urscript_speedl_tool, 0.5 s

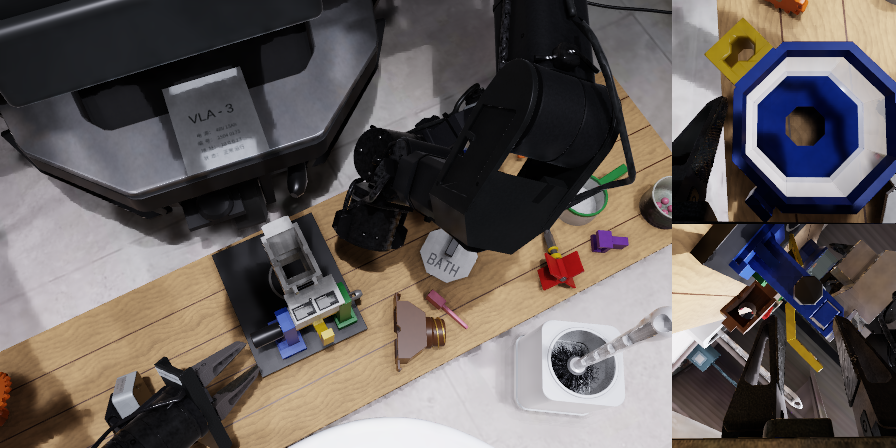R -102 693 101, 62 37 69, -31 -70 65, 28. L 167 727 346, 65 71 27, 37 1 -93, 89. Camera 912, 0 94 35, 100 0 0

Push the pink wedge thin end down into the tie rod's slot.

speedl(in_tool([0.000, 0.000, 0.000, 0.00, 0.00, 0.00]), a=5) # right
rq_move(181) # right
speedl(in_tool([-0.001, -0.001, -0.073, 0.00, 0.00, 0.00]), a=5) # left
rq_move(31) # left
